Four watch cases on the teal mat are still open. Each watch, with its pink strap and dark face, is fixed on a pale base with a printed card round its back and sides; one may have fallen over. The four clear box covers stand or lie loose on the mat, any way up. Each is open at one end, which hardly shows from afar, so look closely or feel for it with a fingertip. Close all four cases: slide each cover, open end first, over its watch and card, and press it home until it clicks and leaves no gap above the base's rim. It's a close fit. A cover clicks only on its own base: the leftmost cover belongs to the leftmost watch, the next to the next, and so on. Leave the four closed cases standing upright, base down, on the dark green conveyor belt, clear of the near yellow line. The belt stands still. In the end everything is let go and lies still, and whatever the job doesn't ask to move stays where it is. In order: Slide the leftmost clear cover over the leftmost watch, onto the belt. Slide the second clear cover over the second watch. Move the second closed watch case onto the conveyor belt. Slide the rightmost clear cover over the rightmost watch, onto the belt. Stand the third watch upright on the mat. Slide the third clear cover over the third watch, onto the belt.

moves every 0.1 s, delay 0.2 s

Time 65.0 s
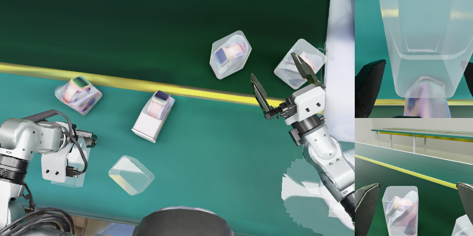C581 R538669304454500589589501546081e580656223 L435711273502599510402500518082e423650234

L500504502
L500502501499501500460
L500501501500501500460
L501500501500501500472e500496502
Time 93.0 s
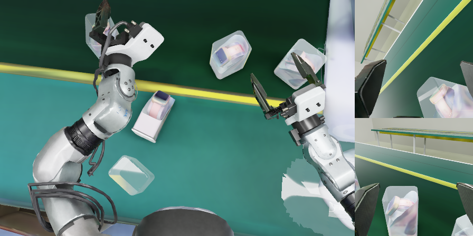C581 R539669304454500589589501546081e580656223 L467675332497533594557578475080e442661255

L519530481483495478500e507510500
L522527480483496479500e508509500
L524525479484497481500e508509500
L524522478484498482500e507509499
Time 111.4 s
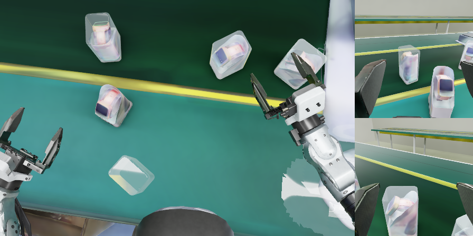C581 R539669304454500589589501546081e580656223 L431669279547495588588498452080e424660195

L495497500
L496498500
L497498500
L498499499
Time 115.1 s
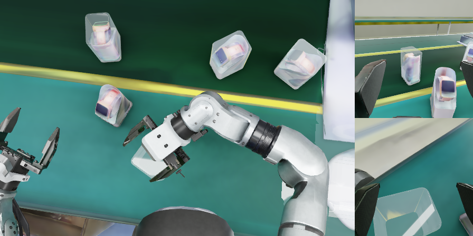C581 R472682257428544446438494578081e547659256 L430668279546494588589498454080e424660195

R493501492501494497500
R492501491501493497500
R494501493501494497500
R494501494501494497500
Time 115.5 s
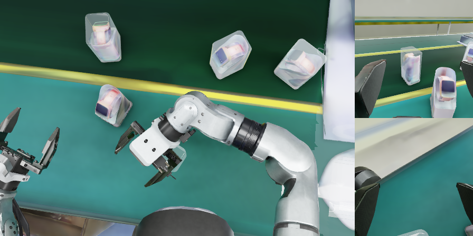C581 R469683254434547441432497573081e541658258 L430668279546494588589498454080e424660195

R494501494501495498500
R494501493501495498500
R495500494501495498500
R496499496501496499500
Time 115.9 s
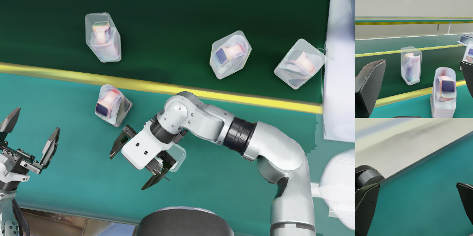C581 R467684252439548437428499569081e537657258 L430668279546494588589498454080e424660195

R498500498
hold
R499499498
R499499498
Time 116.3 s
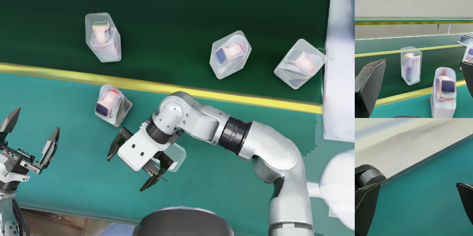C581 R466684251441549436426499567081e536657258 L430668279546494588589498454080e424660195

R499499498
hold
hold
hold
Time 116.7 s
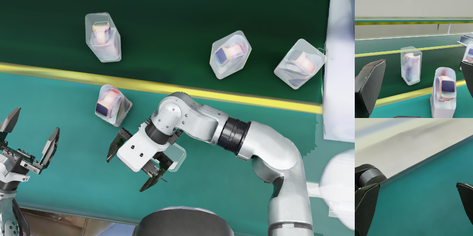C581 R466684251442550435425499566081e536657259 L430668279546494588589498454080e424660195

R512498508503497497500
R525496516507494494500
R526496517507494495500
R525498516507495495500
R522499514506496495500
R522498515507496495500
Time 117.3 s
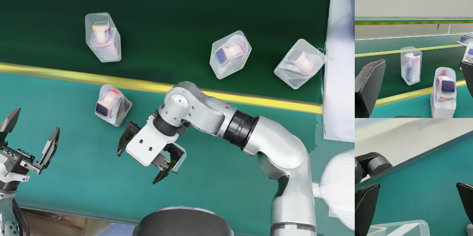C581 R473683255449556435421499561081e538653260 L430668279546494588589498454080e424660195

R518499512505497496500e506484503
R515502510504497497500e505486502
R512504507502498498500
R508505505
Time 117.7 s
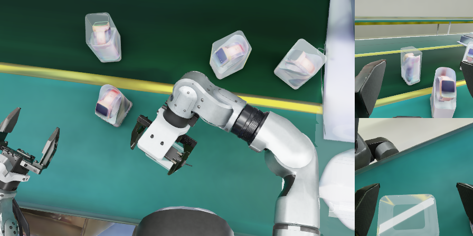C581 R480682259456564437418500557081e540650260 L430668279546494588589498454080e424660195

R508503507501499499500
R507503507
R507504507502500499500e501492501
R507504506e501490501
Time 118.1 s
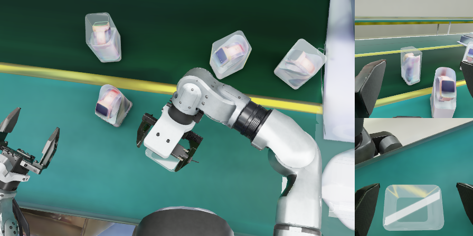C581 R483683260459565437416500555081e540648261 L430668279546494588589498454080e424660195

R506503504501500500500
R503502503
R501500503
R500499503
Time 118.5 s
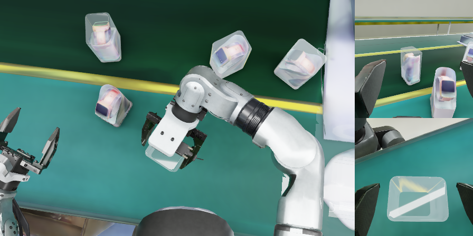C581 R485684261461567437415500553081e540646261 L430668279546494588589498454080e424660195

R500499503
R500499503
R500500503
hold
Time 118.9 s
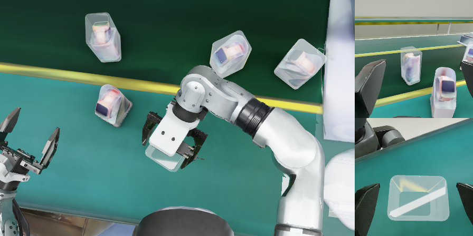C581 R485685261461567437415500553081e540646261 L430668279546494588589498454080e424660195

hold
hold
hold
R500511500
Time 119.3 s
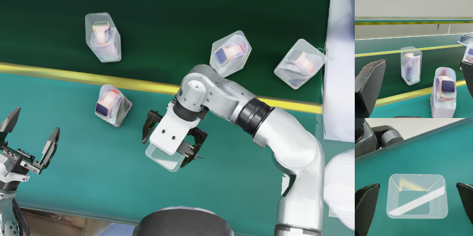C581 R485685261460567437415500553081e540646261 L430668279546494588589498454080e424660195

R500520500500501499500
R501525501
R502520501
R501517500
R501515500e497502500
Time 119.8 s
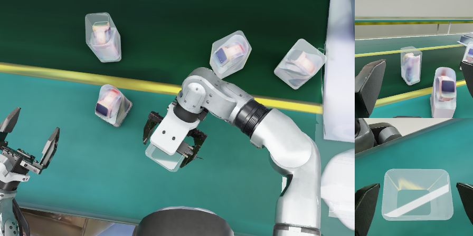C581 R485690262459567438416500555081e539649261 L430668279546494588589498454080e424660195

R501515499e496501500
R501512499
R500510498
R500509499
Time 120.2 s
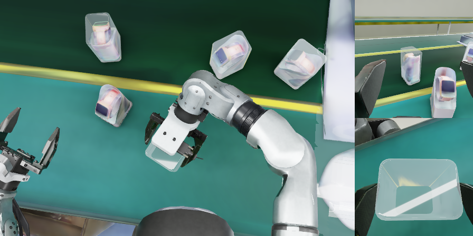C581 R485694262460568438416500554081e538650260 L430668279546494588589498454080e424660195

R501510498
R501509499
R502508499
R502506499501500499479
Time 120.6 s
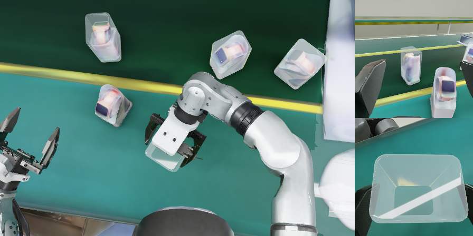C581 R485697262459567438416500555081e537651260 L430668279546494588589498454080e424660195

R502505498500500499479
R501504498500500499487
R501504498500500499487
R501504498500499498487
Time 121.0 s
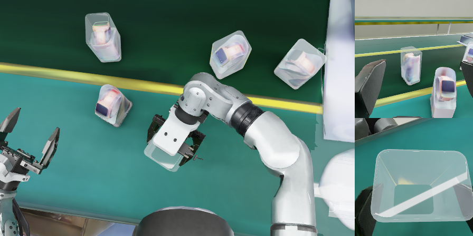C581 R485698262459567439416499555074e537652260 L430668279546494588589498454080e424660195

R501504498
R501504498
R501503498
R501503498
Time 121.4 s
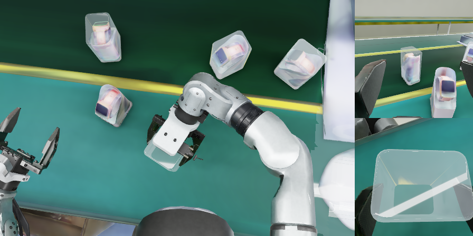C581 R485698262459568439416499555074e537652260 L430668279546494588589498454080e424660195

R501503498
R501503498
R501503498
R501503498
R500490498
R500478498
R495467502499507500490
R487461506498515502490
R482462509497521502490
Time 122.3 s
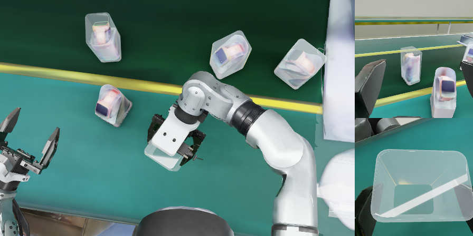C581 R486694262460569440417501555074e538649261 L430668279546494588589498454080e424660195

R480464510497522502490
R480467511497523502490
R481468512497524502490
R482469512497524502490
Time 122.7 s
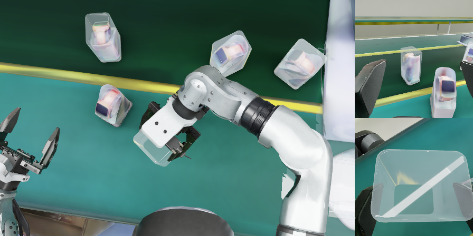C581 R481682267447568450432501573074e542640261 L430668279546494588589498454080e424660195

R483469512497524502490
R484470512498523503490
R484471511499523503490
R485473512499523504490
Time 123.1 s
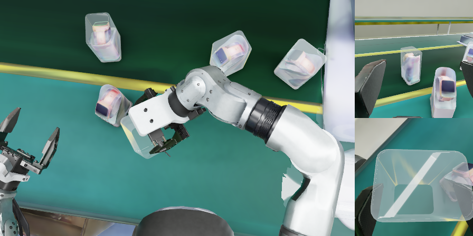C581 R475673272434567466456502590074e543633260 L430668279546494588589498454080e424660195

R485474512499523504490
R485479513500523505490
R484482513501523505490
R484487514501523506490
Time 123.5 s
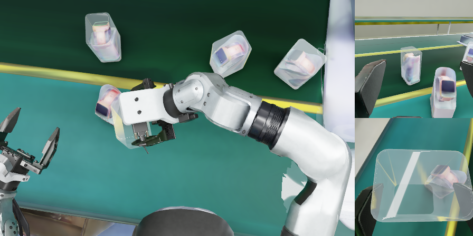C581 R470666276425565486482501598074e544629259 L430668279546494588589498454080e424660195

R483489515501523506490e494508503
R482492514501523507490e493512504
R484493514501522507490
R490492511502515506490
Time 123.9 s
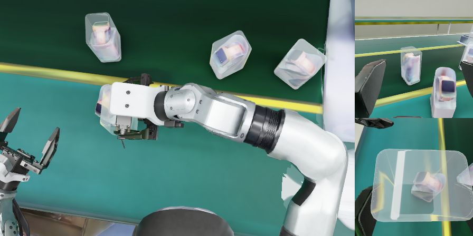C581 R466664282422562509511499599074e542629259 L430668279546494588589498454080e424660195

R491493509501512505490
R492495509501512505490
R491495507500512505490e493516503
R493494508501510505490e495516503
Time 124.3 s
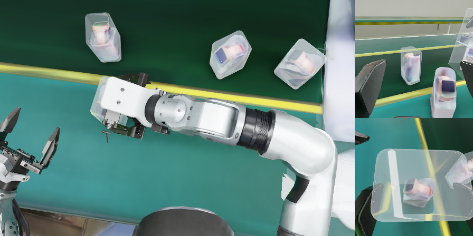C581 R463664286423559525530498596074e540633260 L430668279546494588589498454080e424660195

R494492507502509505490
R496491511503511505490
R494494509502512505490
R493494505501510505490
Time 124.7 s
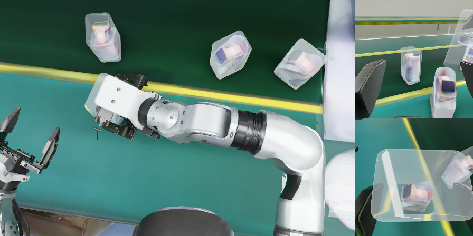C581 R461665288425556535542499591074e538637261 L430668279546494588589498454080e424660195

R495493503501506504490e494511500
R497493502500503504490e497509500
R498493501
R500492504
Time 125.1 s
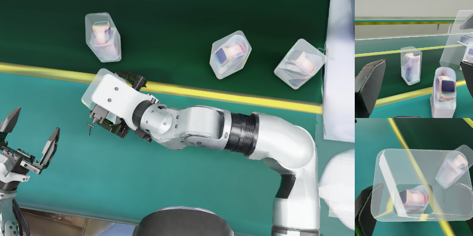C581 R460665289428554542551500586074e536640261 L430668279546494588589498454080e424660195

R499493503
R499494503
R500496502
R499497501
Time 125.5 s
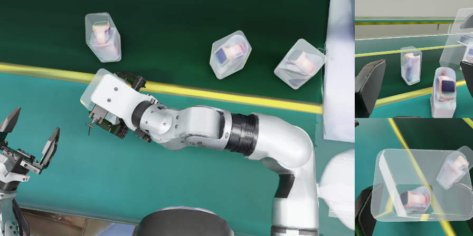C581 R459664289427553543551500586074e536641261 L430668279546494588589498454080e424660195

hold
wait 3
R500503499502500500490
R499507497504500500490
R499508497504499500490
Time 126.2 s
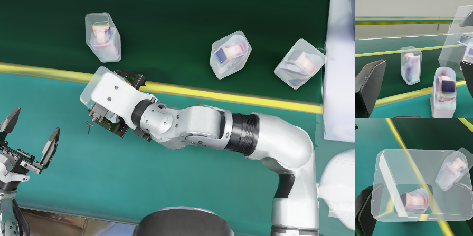C581 R459663290427552544551500586074e536641261 L430668279546494588589498454080e424660195

R500509498
R500507499e499511499
R500508499e499511499
R500506499
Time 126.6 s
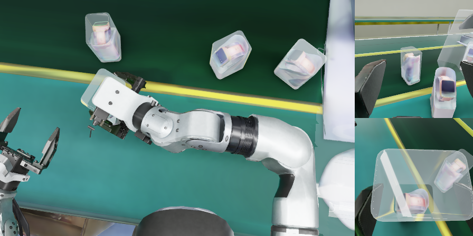C581 R459665290427550546551497586074e536643261 L430668279546494588589498454080e424660195

R500504500
R497504500
R494503500
R493503502
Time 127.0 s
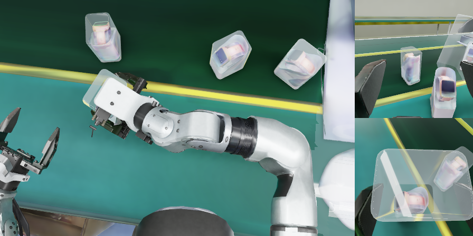C581 R459667290427550546552497586074e536646261 L430668279546494588589498454080e424660195

R493502503
R492502504498500495490
R491503504496500491490
R492505503494500489490
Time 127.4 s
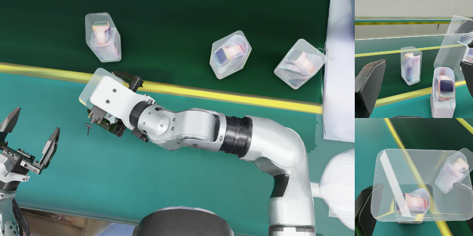C581 R457667291427551546551497586074e533645261 L430668279546494588589498454080e424660195

R495509501493500490490
R496511500494500491490
R496512499495500491490
R496512499495500491490
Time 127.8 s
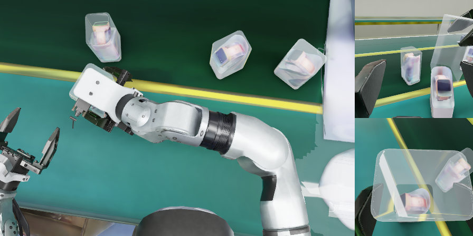C581 R454667293432559543551496586074e526640260 L430668279546494588589498454080e424660195

R499513498496500494490
R502515497497500496490
R503515495
R502514495e501514501
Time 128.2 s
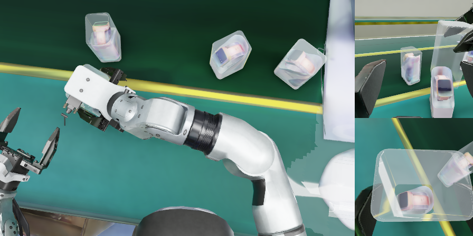C581 R452670293437566540551497586074e521638259 L430668279546494588589498454080e424660195

R501513495e501514501
R501512497
R500511497
R499512496
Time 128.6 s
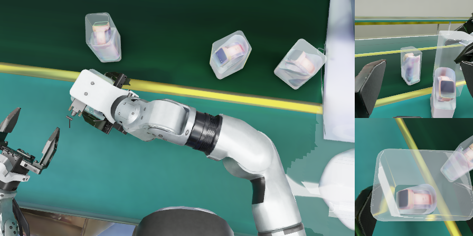C581 R453675292437567539551498586073e522642259 L430668279546494588589498454080e424660195

R499513496
R500515496
R500515496
R500511496
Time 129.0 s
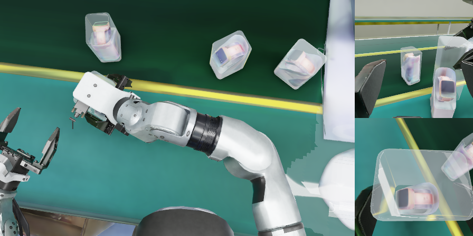C581 R453678292437567540552498586073e523644259 L430668279546494588589498454080e424660195

R499510496
R499511496
R499514496
R499513495
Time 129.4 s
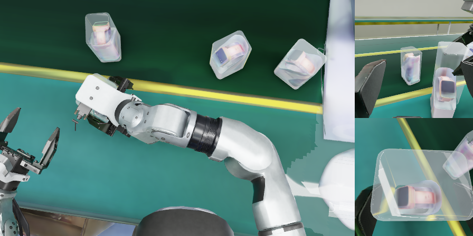C581 R453681291437567540552498586073e523646259 L430668279546494588589498454080e424660195

R499511495
R499510496
R499511495
R499511495
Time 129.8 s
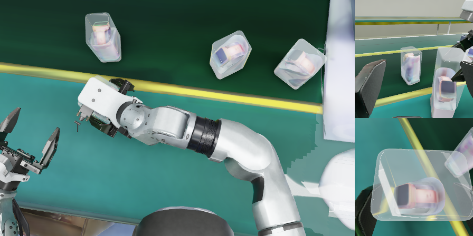C581 R453684291437567540552498585073e523648259 L430668279546494588589498454080e424660195

R498512495
R498509495
R499506496
R500504496
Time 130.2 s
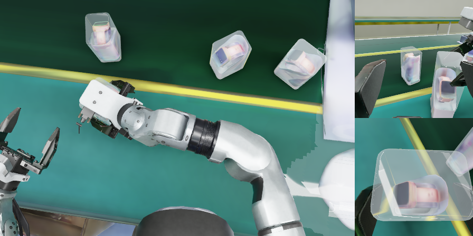C581 R453687291437567540552497586073e523650259 L430668279546494588589498454080e424660195

R500504496
R499504496
R500504496
R500503497
R500502497
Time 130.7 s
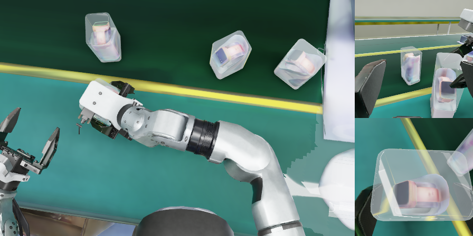C581 R453688291437567540551497586073e523650259 L430668279546494588589498454080e424660195

R500502498
R500501498
hold
hold
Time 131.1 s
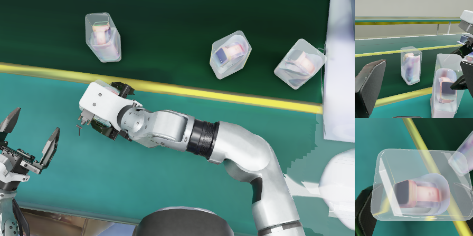C581 R453688290437567539551497586073e523650259 L430668279546494588589498454080e424660195

R499506500
R498511501499500498490
R498514502
R500514503
R502515502500500499490
R504517501500500498490
